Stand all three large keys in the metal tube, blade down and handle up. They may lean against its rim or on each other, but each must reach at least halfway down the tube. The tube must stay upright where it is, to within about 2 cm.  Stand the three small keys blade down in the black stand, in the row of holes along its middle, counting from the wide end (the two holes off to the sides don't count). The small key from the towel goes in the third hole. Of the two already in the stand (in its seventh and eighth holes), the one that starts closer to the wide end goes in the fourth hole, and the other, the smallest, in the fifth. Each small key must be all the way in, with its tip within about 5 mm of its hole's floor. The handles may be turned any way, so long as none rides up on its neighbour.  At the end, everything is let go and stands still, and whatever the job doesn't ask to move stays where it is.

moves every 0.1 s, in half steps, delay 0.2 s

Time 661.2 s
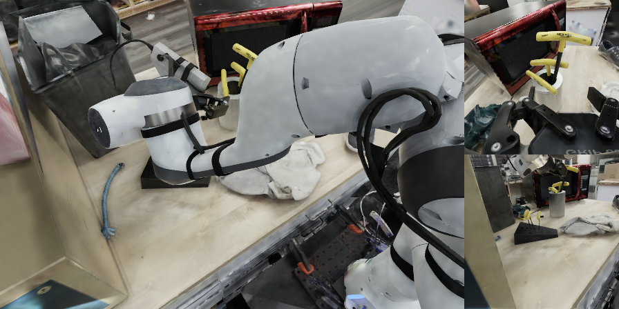C557 R489633387550543575578514439088e557558293

hold
hold
hold
hold
hold
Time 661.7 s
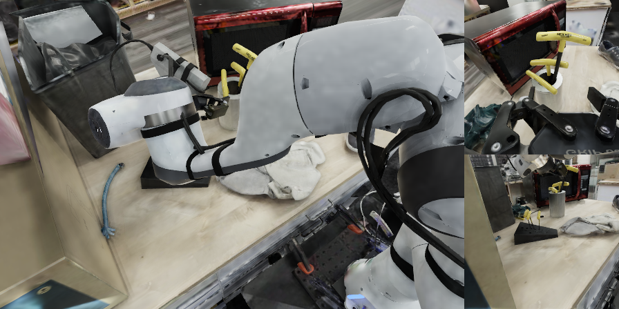C557 R489633387550543575578514439088e557558293

hold
hold
hold
hold
hold
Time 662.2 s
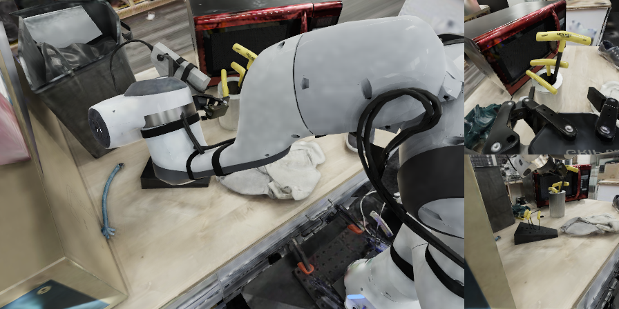C557 R489633387550543575578514439088e557558293

done
